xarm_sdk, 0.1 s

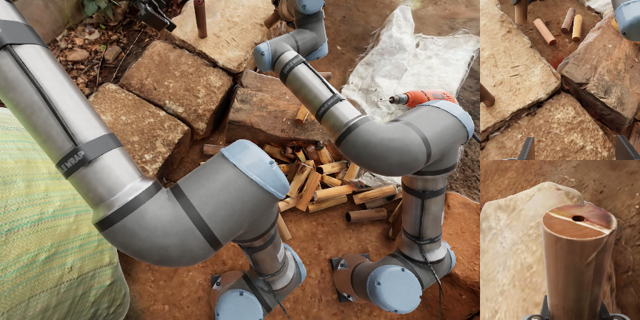R 950 -65 224, 66 -3 -75, -60 -62 -50, 36. L 699 309 457, 17 -52 -84, -95 -30 0, 67. Camera 190 234 924, 29 -11 -95, -12 -99 7
right.set_servo_cartesian([950.2, -65.0, 224.3, -146.4, -25.1, -59.9])
right.set_gripper_position(349)
left.set_servo_cartesian([699.3, 309.1, 456.7, -179.9, -33.3, -72.3])
left.set_gripper_position(654)

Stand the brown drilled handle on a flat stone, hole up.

right.set_servo_cartesian([975.2, 22.1, 239.2, -159.4, -47.2, -38.6])
right.set_gripper_position(0)
left.set_servo_cartesian([699.2, 309.0, 456.8, -180.0, -33.3, -72.4])
left.set_gripper_position(652)
